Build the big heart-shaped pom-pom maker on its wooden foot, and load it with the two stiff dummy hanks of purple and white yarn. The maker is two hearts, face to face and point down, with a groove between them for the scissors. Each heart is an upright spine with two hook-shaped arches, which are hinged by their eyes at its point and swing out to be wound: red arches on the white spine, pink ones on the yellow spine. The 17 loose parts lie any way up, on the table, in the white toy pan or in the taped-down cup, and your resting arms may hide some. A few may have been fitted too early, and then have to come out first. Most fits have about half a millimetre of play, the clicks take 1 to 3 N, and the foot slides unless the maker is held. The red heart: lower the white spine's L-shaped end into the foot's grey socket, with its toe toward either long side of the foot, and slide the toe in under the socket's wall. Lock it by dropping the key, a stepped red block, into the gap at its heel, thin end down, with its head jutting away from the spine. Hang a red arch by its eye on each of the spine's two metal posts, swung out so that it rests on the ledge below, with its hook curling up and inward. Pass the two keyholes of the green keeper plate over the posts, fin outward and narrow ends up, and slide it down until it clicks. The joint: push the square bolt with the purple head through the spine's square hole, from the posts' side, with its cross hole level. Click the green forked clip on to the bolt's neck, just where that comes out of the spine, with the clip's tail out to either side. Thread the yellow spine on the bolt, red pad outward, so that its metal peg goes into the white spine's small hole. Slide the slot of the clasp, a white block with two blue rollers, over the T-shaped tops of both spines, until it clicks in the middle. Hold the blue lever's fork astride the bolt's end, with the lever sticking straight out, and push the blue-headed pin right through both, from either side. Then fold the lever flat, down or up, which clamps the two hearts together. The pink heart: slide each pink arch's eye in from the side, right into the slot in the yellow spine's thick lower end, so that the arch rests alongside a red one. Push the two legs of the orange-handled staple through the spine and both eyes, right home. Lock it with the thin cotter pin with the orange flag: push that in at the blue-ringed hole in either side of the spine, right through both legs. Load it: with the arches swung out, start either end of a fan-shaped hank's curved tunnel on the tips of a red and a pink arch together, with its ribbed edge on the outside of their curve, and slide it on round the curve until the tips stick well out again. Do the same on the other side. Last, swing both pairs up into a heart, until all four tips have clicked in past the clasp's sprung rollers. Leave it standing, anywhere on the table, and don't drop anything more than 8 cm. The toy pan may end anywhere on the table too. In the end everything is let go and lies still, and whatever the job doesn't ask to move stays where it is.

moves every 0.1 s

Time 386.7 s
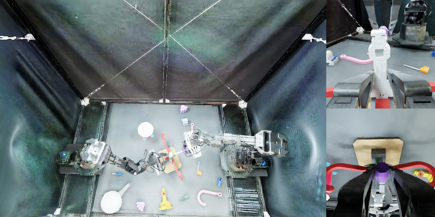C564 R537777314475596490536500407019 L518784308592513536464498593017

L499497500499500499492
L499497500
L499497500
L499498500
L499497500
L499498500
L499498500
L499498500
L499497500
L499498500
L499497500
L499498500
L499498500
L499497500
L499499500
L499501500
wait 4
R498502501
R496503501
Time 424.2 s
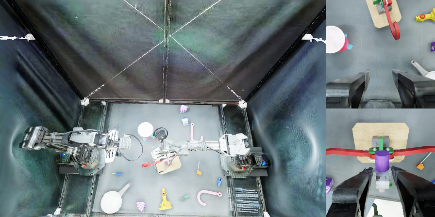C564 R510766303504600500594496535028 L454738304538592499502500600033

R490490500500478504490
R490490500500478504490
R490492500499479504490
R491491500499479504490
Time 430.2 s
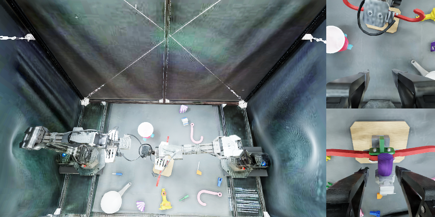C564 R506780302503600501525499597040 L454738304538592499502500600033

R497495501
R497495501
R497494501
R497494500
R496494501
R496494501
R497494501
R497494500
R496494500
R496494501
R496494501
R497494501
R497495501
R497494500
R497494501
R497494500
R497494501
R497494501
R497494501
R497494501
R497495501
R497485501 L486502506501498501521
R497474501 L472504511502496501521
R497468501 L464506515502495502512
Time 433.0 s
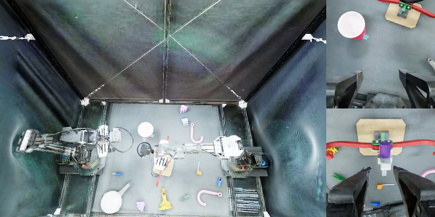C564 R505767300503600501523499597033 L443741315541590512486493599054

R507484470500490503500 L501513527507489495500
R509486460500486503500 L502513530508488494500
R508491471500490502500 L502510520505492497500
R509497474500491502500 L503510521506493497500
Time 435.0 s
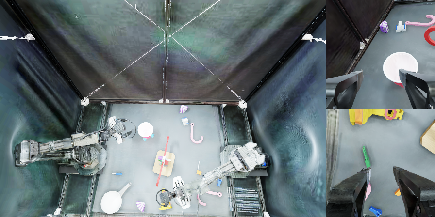C564 R528785257495600499469500595033 L459755346570552549461469587054

R519523490499493502500 L514520492502510497500
R523529487500491502500 L518523490501513495500
R517518489500493501500 L511517494501508497500
R518519493500493501500 L509517490499508498500
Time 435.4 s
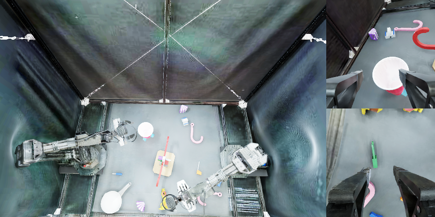C564 R535793253494600498462500593033 L465760343578547541471470591054

R521524495500493501500 L510519485498511498500
R526530493499491501500 L513523481497513498500
R518520494500493500500 L507517488498508499500
R509509498500496500500 L508518482496510498500
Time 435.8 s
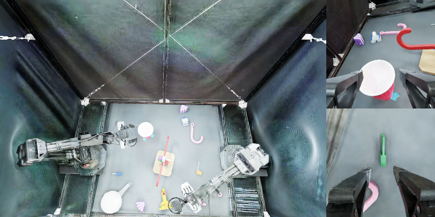C564 R541801251493600497455500589033 L469765337585545528483473595054

R503503500 L511521474494513496500
R501502502 L508519478494511497500
L508517475493512497500
R501501502 L509516470492514496500
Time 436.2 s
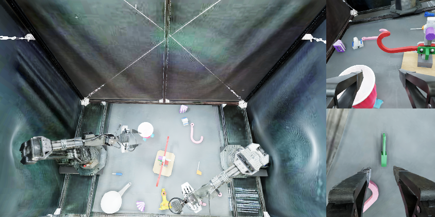C564 R542801251493600497455500589033 L474770328590542511498480598054

R501501501 L506514476493511497500
R501501502 L506512474491511496500
R501501501 L507512469490513494500
L510509464488515491500
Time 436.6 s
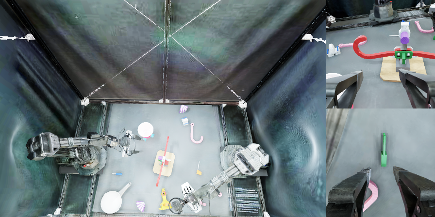C564 R542801251493600497454500589033 L478773318593536491513490599054

L512505464487514490500
L517502467487512487500
L519501472489509487500
L516499480491506489500
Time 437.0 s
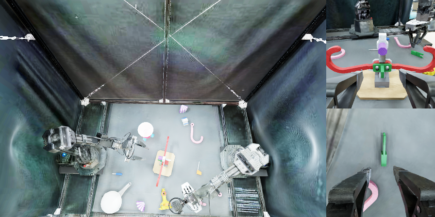C564 R542801251493600497454500589033 L484775307595520474526501597054

L516499490495501491500
L515501495498499492500
L514502497500498493500
L512502498500498494500
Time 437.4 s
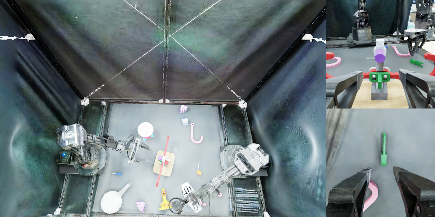C564 R542801251493600497454500589033 L489775305596511474526501597054

L510501499500498495500
L508500499500498496500
L507500498500499496500
L507500498500499496500
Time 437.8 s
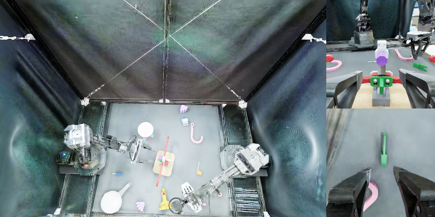C564 R542801251493600497454500589033 L493776305597506476524500597054

L506500498500499496500
L503500498500499497500
hold
L499498499
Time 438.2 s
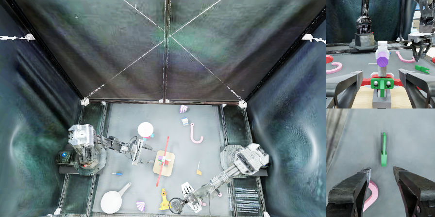C564 R542801251493600497454500589033 L494777305597504477523500597054

L499498499
L499498499
L499498499
L499498498
L499498499
L498499498
L498499498
L498499498
L498499499
L498499499
L498499499
L498499499
L498500499
L498499499
R500508502 L498499499
R500516502 L498499499
R499519503 L498499499
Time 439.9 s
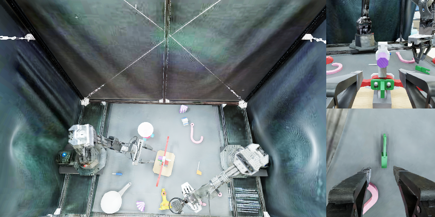C564 R542802251492600496454500589033 L495777305597503477523500597054

R500516503 L498499499
R500514504 L498499499
R499514503 L498499499
R500515503 L498499499
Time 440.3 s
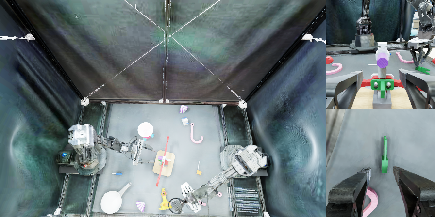C564 R541807251492600496453500589033 L495776305597503477523500597054

R500514503 L498499499
R500513503 L498499499
R499513503 L498499499
R499512503 L498499499
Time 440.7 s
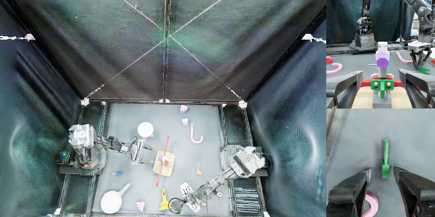C564 R541810251492600496453500589033 L495776305597503477523500597054

R500509503 L498500499
R501507503
R501505504
R501505503
R501505503
R501505504
R501505504
R501505503
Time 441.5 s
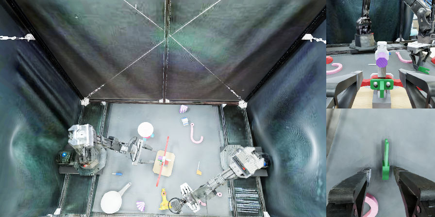C564 R541811251492600496453500589033 L494776305597503477523500597054

R501505503
R501505503
R501505503
R501505503
R501505503
R501505503
R501505503
R501503503
R500502502
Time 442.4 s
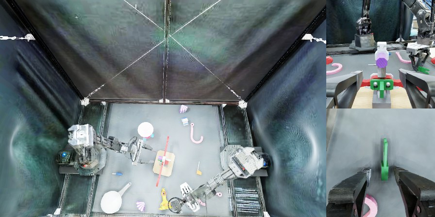C564 R541812251493600496454500589033 L494776305597503477523499597054

hold
hold
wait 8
R500501501500500500467
R500501501500501500467
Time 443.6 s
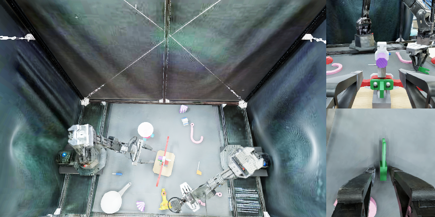C564 R541812252493600497454500589015 L494776305597503477523499597054

R501500499500500501481
R502501497500500500492
R502501498500499500492
R503501498500499500492
R502501497
R502501498
R502501498
R503501497
R502500498
R502501498
R503501497
R502501498
R502501498
R502501498
R503501497
R502501498
R502500498
R503501497
R502500497
R502501498
R502500498 L506500499
R502500497 L511500498
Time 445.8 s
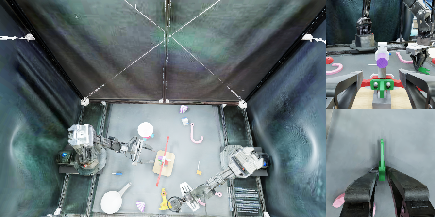C564 R541812252492600497455500589009 L495776305597503477523499597054

R502500498 L511500497
R502501498 L511501497
R503501497 L511502497
R502500497 L512501497
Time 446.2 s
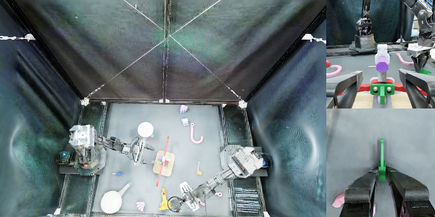C564 R541812252492600497455500589009 L498776304597503477523499597054

R502501498 L511501497
R502501498 L511502498
R502501498 L511502497
R502501497 L509502497
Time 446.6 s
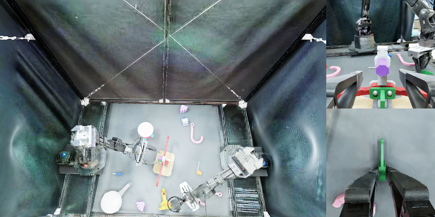C564 R541812252492600497455500589009 L501776303597503477523499597054

R502501498 L506501498
R502500497 L504501499
R502501498 L503501499
R502501497 L503501499
R503501497 L503501499
R503501497 L503501499
R502501498 L503500499
R502500497 L503501499
R502501498 L503501499
R502501497 L503501499
R502501498 L503501499
R503501497 L503501499
R503501497 L503500500
R502500498 L503501500
R502501498 L503501499
R503501497 L505502499
R502501497 L506503498
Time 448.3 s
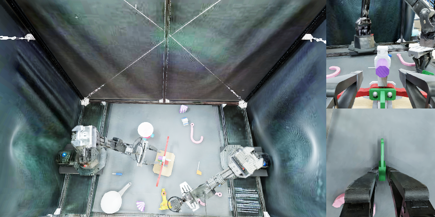C564 R541812252492600497455500589009 L501777303597503477523499597054

R503501497 L505502498
R502500497 L504501498
R502501498 L504500499
R502501498 L504500499
R503501497 L503500499
R503501497 L503500499
R502501498 L503500499
R502501497 L503500499
R502501497 L503501499
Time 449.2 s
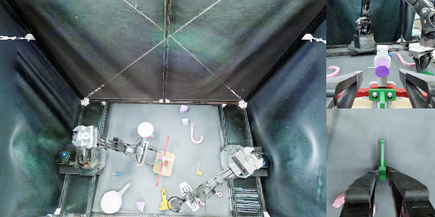C564 R541812252492600497455500589009 L502777303597503477523499597054

R502501498 L503500499
R503501497
R502501497 L501501499
R502501497 L501501499
R502501498
R502501498
R502501498 L502500499500500500460
